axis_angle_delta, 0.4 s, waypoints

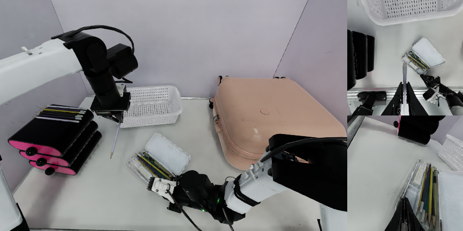R 171 52 26, 37 80 -47, 92 -24 31, 0. L 298 183 241, 17 -4 -98, 2 -100 4, 5. Camera -88 6 601, 75 0 -66, 2 -100 2

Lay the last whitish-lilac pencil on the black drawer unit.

right position: 0.0 0.0 0.0; rotation: 0.00 0.59 -0.81 0.1
left position: -0.8 10.3 3.8; rotation: 0.23 -0.18 -0.95 48.1; gripper: 0.0
